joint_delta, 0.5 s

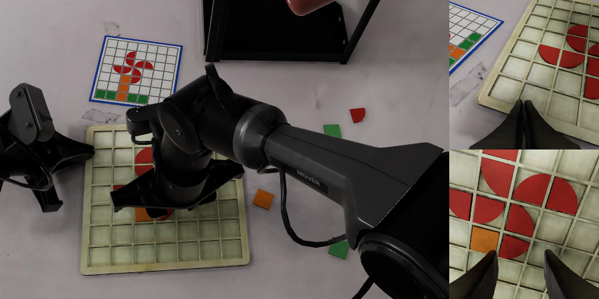R joints 46 117 -78 7 50 24, 264 -6 30, 0 9 -100, 31 -95 -9, 38. L joints -3 124 -44 78 -52 -26, 347 118 15, 30 -77 -56, -93 -37 1, 0. Camera 5 -1 702, 45 -10 -89, -3 -99 10

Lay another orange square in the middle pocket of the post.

R418407631524410176500 L498519508509540497500
